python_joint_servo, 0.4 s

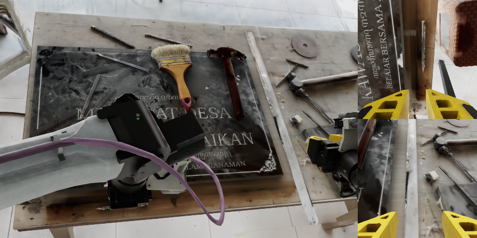R joints -39 79 44 -7 -33 -35, 337 -467 138, 82 3 -57, 13 -98 13, 42. L joints -62 112 103 -77 -5 20, 195 -24 140, 10 -1 -100, -98 -15 -10, 16. Camera 2 7 719, 51 -19 -84, -1 -98 22
right.servo_j([-0.680, 1.377, 0.764, -0.131, -0.570, -0.618])
right.gripper.move(0.042)
left.servo_j([-1.078, 1.962, 1.795, -1.342, -0.081, 0.344])
left.gripper.move(0.016)

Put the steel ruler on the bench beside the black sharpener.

finish()
